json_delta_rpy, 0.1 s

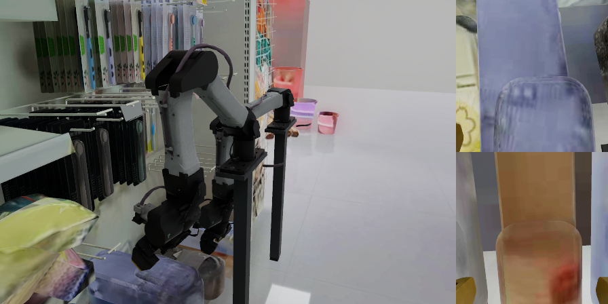R 162 102 103, 31 -5 -95, -5 -100 3, 78. L 148 480 332, 62 -8 -78, -10 -99 3, 93. Camera -298 1091 848, 35 -88 -33, -93 -37 0

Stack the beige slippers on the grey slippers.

{"right": {"position": {"x": -0.5, "y": 0.3, "z": 0.5}, "grip": 0.82}, "left": {"grip": 1.00}}
